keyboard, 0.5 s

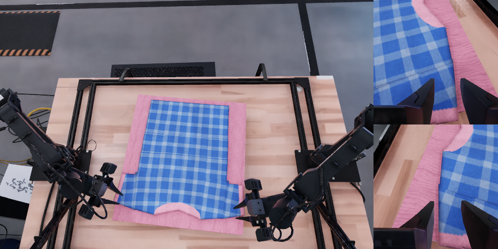R 140 911 97, -75 66 -9, -14 -2 99, 26. L -250 911 144, 70 66 -27, -36 1 -93, 26. Camera 1043, -2 91 41, 100 3 0

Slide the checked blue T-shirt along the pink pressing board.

R> a1 f6 w1 L> f7 s2
